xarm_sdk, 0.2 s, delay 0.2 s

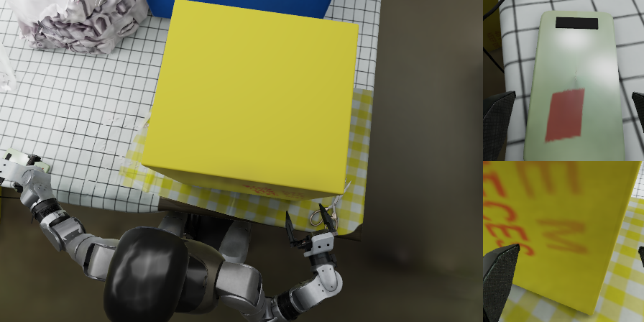R 169 -280 187, 90 36 -24, 37 -93 -3, 82. L 162 564 45, 16 75 -65, 98 -21 -1, 82. Camera 148 -114 939, 16 2 -99, 16 -99 1
right.set_servo_cartesian([168.9, -280.2, 187.3, -173.1, -76.1, 15.0])
right.set_gripper_position(850)
left.set_servo_cartesian([162.0, 564.3, 44.8, -179.4, -49.7, 77.3])
left.set_gripper_position(844)

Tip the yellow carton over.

right.set_servo_cartesian([168.9, -280.1, 187.5, -173.2, -76.1, 15.0])
left.set_servo_cartesian([163.7, 564.1, 48.5, -181.1, -49.3, 79.2])
left.set_gripper_position(850)
